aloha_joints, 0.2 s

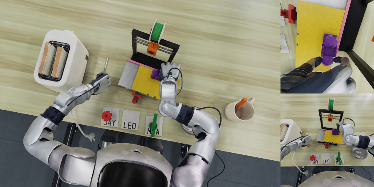R joints -61 -32 70 -11 -48 67 54, 345 -58 124, 0 6 -100, 100 2 1, 23, tips -4 77 133, -2 114 132, -11 81 86, -26 81 86, -39 85 77. L joints -10 63 -26 -7 100 -31 8, 291 208 53, 47 39 -80, 35 -91 -23, 40, tips 1 70 135, 0 125 135, 12 82 88, 27 82 88, 40 86 80. Camera 132 14 819, 17 1 -98, 19 -98 2
[-0.180, 1.103, -0.446, -0.129, 1.752, -0.546, 0.132, 0.44, 0.001, 0.070, 0.135, 0.000, 0.125, 0.135, 0.012, 0.082, 0.088, 0.027, 0.082, 0.088, 0.040, 0.086, 0.080, -1.059, -0.551, 1.230, -0.184, -0.842, 1.178, 0.934, 0.25, -0.004, 0.077, 0.133, -0.002, 0.114, 0.132, -0.011, 0.081, 0.086, -0.026, 0.081, 0.086, -0.039, 0.085, 0.077]

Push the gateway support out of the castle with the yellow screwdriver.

[-0.239, 1.070, -0.519, -0.014, 1.797, -0.514, 0.190, 0.41, 0.001, 0.070, 0.135, 0.000, 0.125, 0.135, 0.012, 0.082, 0.088, 0.027, 0.082, 0.088, 0.040, 0.086, 0.080, -1.059, -0.551, 1.230, -0.184, -0.842, 1.178, 0.934, 0.00, -0.004, 0.077, 0.133, -0.002, 0.114, 0.132, -0.011, 0.081, 0.086, -0.026, 0.081, 0.086, -0.039, 0.085, 0.077]
